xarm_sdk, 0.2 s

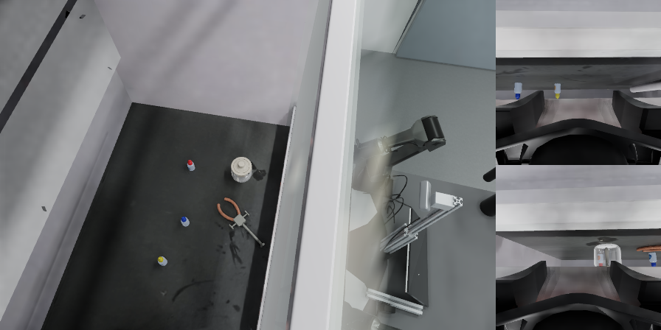R 308 -259 77, 86 -1 -51, 1 100 0, 86. L 284 288 74, 87 7 -49, -8 100 1, 86. Camera 352 386 1295, 10 -42 -90, -97 -23 0
right.set_servo_cartesian([308.1, -258.9, 77.2, -179.7, 59.4, 179.8])
right.set_gripper_position(850)
left.set_servo_cartesian([283.7, 287.7, 74.4, 178.3, 60.8, -177.1])
left.set_gripper_position(850)

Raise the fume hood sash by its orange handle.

right.set_servo_cartesian([308.6, -250.4, 82.7, -180.6, 60.0, 181.5])
left.set_servo_cartesian([286.9, 278.0, 82.7, 180.0, 61.5, -177.8])
